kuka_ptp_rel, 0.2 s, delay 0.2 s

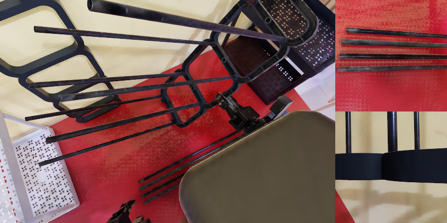R joints 60 -19 6 -138 -44 -8 -6, 277 -198 229, 96 15 -22, -2 -79 -61, 23. L joints 90 59 16 -152 -28 24 -29, 87 223 127, 19 -40 -90, -98 0 -21, 49. Camera 156 67 848, 25 -13 -96, -46 -89 0

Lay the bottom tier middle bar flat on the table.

R: PTP_REL {A1 -2.57, A2 0.61, A3 3.59, A4 3.29, A5 -3.07, A6 -1.53, A7 0.60}
R: GRIP(0.0)
L: PTP_REL {A1 -0.79, A2 -1.36, A3 -0.48, A4 0.17, A5 -0.91, A6 -0.73, A7 -1.14}
L: GRIP(50.4)
